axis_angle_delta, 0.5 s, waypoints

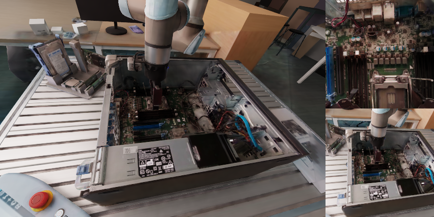R 346 -77 45, 9 0 -100, -99 5 -9, 87. Camera 693 -158 410, -63 23 -75, 20 97 13

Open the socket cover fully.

position: 0.0 -0.1 -0.7; rotation: 0.00 0.66 -0.75 0.1
